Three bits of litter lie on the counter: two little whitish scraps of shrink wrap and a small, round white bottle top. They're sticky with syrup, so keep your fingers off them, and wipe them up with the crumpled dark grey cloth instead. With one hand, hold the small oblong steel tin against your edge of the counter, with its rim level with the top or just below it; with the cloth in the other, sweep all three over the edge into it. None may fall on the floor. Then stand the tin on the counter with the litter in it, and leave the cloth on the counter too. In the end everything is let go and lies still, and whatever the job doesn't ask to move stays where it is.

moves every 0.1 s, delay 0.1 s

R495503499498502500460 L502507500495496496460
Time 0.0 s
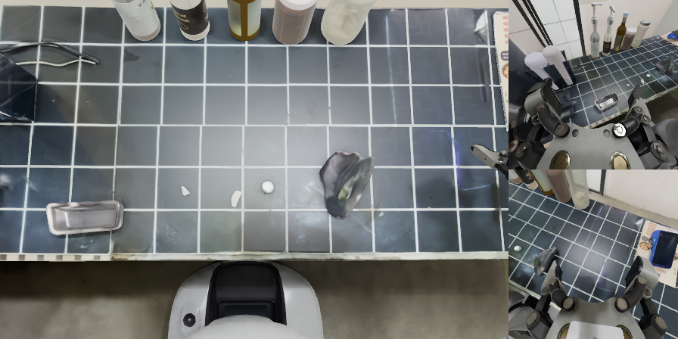C582 R610657290469556577592497540121e627674184 L387624241535527590593501464121e387655127

R490506498496504500460 L503515501490493493460
R484510496493505500466e508480489 L506524500484490490460
R481513495491506500485e510471486 L507529500480486487460
R480514494489506498495 L508532500479486487460
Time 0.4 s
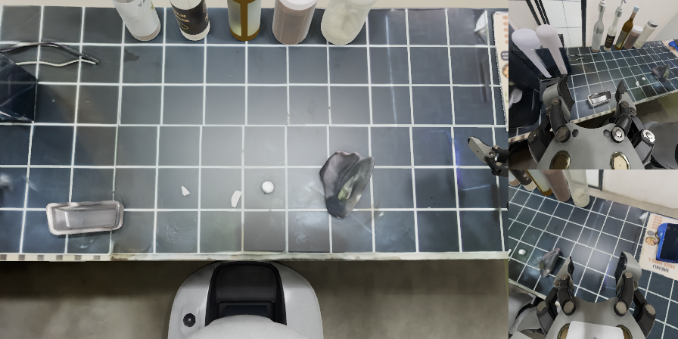C582 R605659289473560575594502533078e629670182 L389631241528537589596482478070e388652125

R479514494490506499500 L508532500480487487471
R479513494491507499500 L508532500480486487487
R479512495491506499500e505459495 L508531500479486487500
R480512495491506499500e504448494 L509531500479487486500
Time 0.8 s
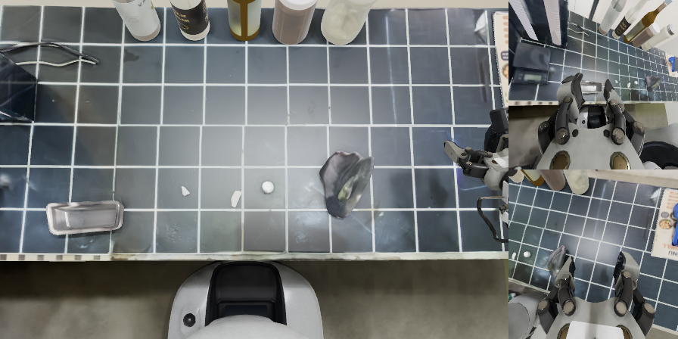C582 R597665287480570568597506523075e631658180 L392643242519557580591459507035e389644123

R482514494490507498500 L509531501479487486500
R481514494489507498500 L509531501479486487500
R482514494490507498500 L509531501480486487500
R482514494490506498500 L509531501480487486500
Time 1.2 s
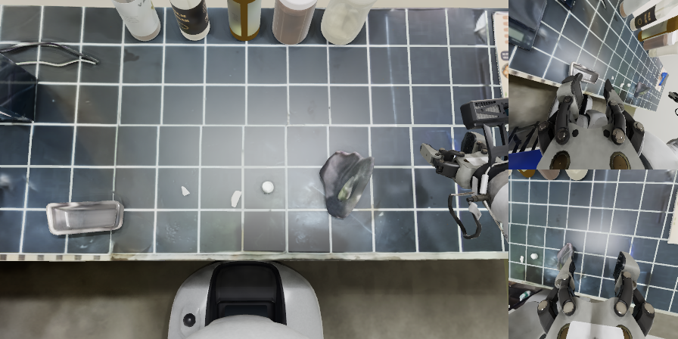C582 R588669285486579560599509511075e631638179 L395656242518574565575447540035e386635127

R480513494490506499500 L509531501480487486500
R480513495490507499500 L508531501479486486500
R479513495491506499500 L508531500479487485500e490480524
R479513495491506499500 L508531501480487485500e491479525
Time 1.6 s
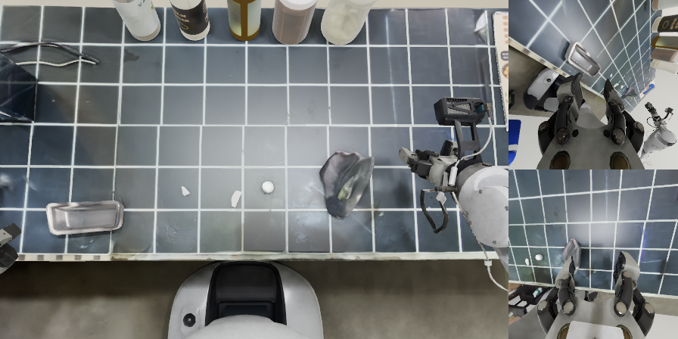C582 R581674282492586550600510499075e627623185 L399668242525585546551448568035e381630136

R479513495490506500500 L506532500479485486500
R479513495490506500500 L508531500479486486500
R480512496491507499500e482476522 L506532499478486487500e502458535
R479512496491507500500e480477522 L505533499478486487500e502464540
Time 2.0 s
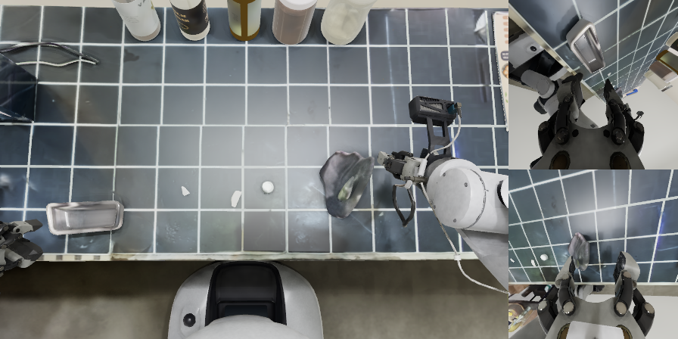C582 R572679279496592538599509488075e621615193 L402680243538588528524462589035e379619146

R481512496491506499500 L504533499478486487500
R483511497492505499500 L504529500481487488500
R485509498494504500500 L504524500484489490500e501487535
R489507498496504500500e482483510 L503518499488493493500e503488529
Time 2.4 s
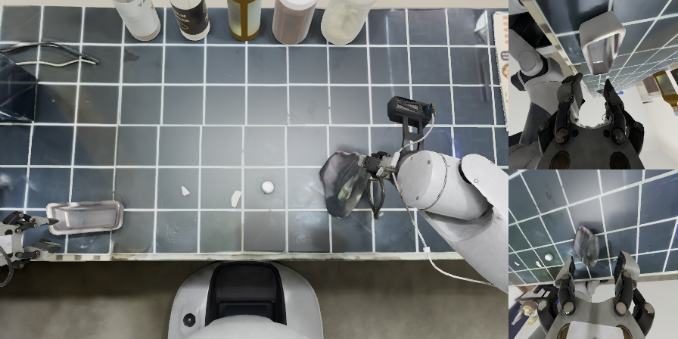C582 R565683277499596527597507478075e614608201 L405691244552584513500485599035e378610161

R491505498496503500500e481480506 L501514499491495496500
L500507500495497498500
L499503500
hold
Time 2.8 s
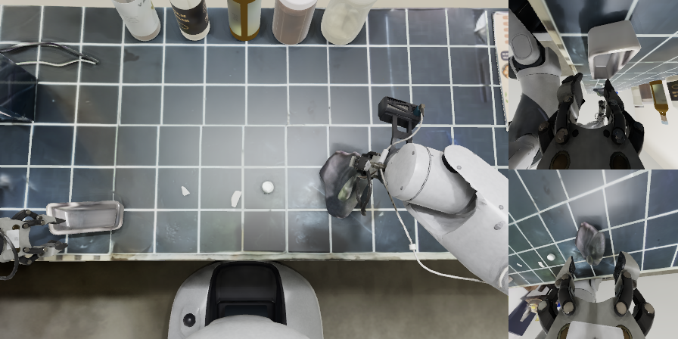C582 R562685276500597523596506474075e609604203 L406695243557582507493496600035e378608168

Le502496502
Le502496502
hold
hold
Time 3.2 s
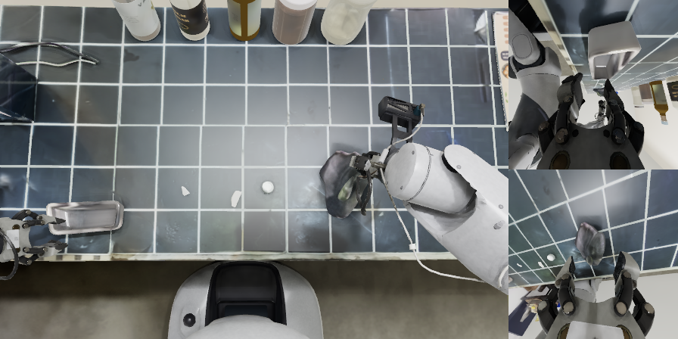C582 R562685276500597523596506474075e609604203 L406696243557582507493496600035e378607169

hold
R501506501 L500505500
R501512501500501500500 L500510500
R501522499500502500500 L501518499e503494513
R501527497499503500500e494497506 L501523498e504493517
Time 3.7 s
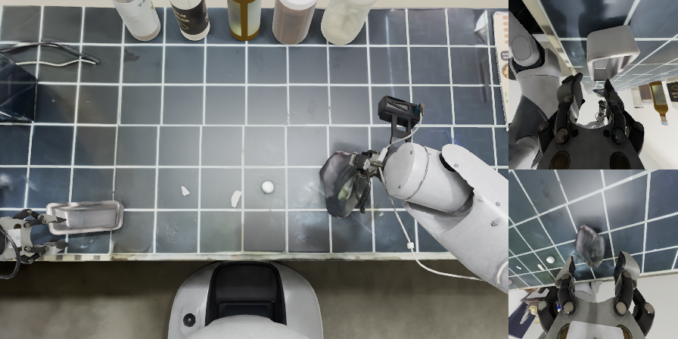C582 R562688277501597524596506473075e609605204 L406698244557582508493495600035e378607170

R499525496e490492506 L499522495
R503520498499502498500 L500517497
R501514498 L500513499e504495513
R500513497e491492503 L500510498e507491515
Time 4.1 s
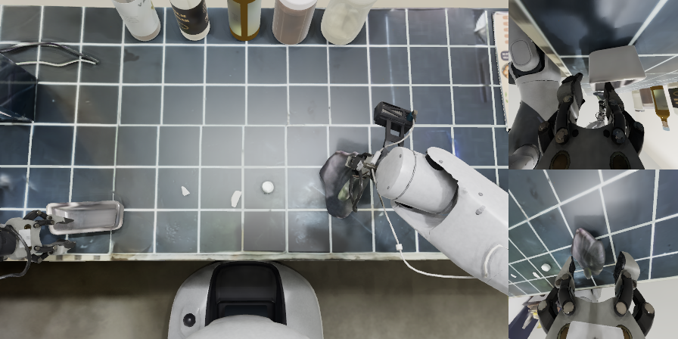C582 R562696277502597524595506470075e607604207 L406705244557582508493495600035e378607174

R500507498e490490501 L499506497
R503502499 L500502499
hold
hold
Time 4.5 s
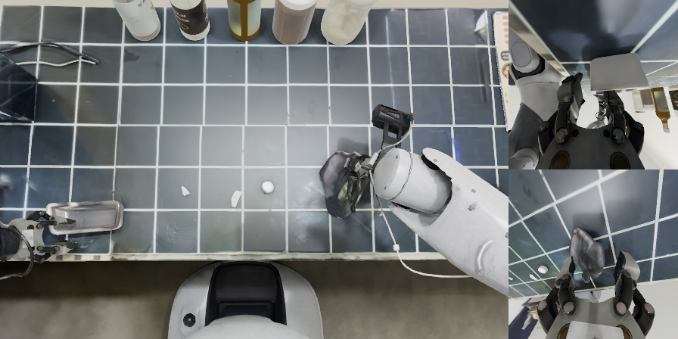C582 R563699277502597523595505470075e605602207 L405707243557582507493496600035e379605178

hold
hold
R500500499500500501460 L501500500500500500465
R500500499500500501460 L500500500500500500465
R500500499500500500460 L500500499500500500478
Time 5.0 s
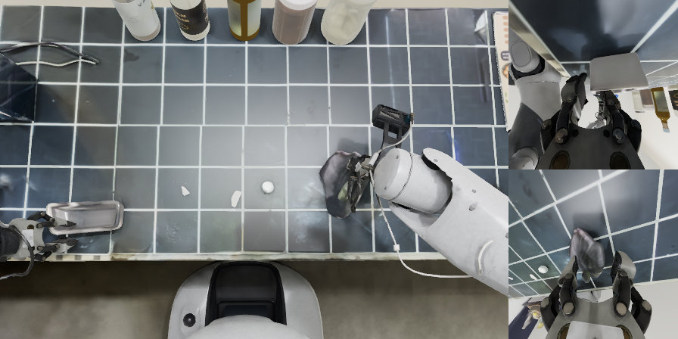C582 R563699277501597523595506470054e605602207 L406707243557582508493496600016e379605178

R499500499500500500460 L500501499500500500490
R499500499500500500468 L500501499500500500490
R500500500500500500472 L500500499500500500490
R500500500500500500472
